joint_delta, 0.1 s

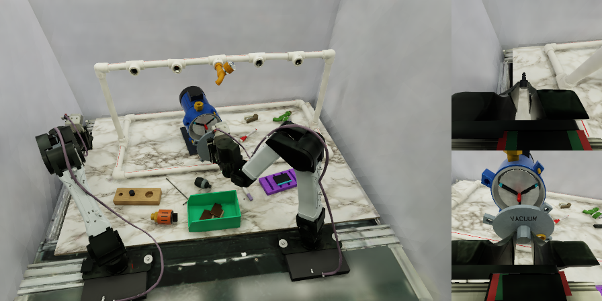R joints 47 105 40 56 37 1, 374 -41 132, 98 18 -12, 19 -98 7, 28. L joints 26 129 71 47 32 5, 553 489 81, 98 -10 -17, -10 -100 0, 17. Camera -425 22 886, 71 -9 -70, -12 -99 0

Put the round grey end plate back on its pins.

R491516534558476492472 L500500500500500500483
